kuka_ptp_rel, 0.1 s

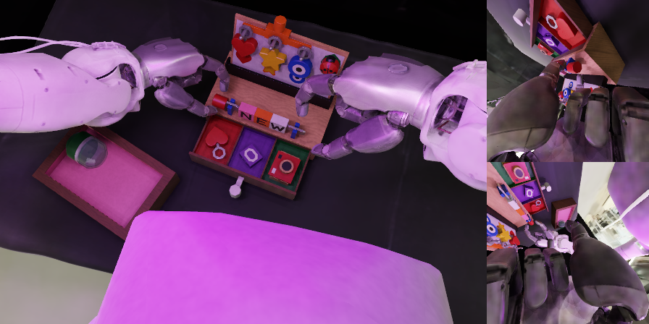R joints 134 -42 -52 111 -55 -4 11, 386 -28 269, -24 44 -87, -87 -49 -1, 44, tips -52 -69 200, -49 -122 199, -26 -77 97, -6 -78 92, 12 -86 82. L joints 102 -41 -55 81 -53 -26 23, 479 138 94, -9 -57 -82, 98 -20 3, 35, tips -49 74 196, -46 120 196, -27 81 95, -5 83 90, 13 89 80. Camera 174 24 794, 27 6 -96, 21 -98 0

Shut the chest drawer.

R: GRIP(45.6)
L: PTP_REL {A1 3.39, A2 -2.64, A3 -1.32, A4 3.31, A5 -1.18, A6 0.93, A7 -0.40}
L: GRIP(35.8)
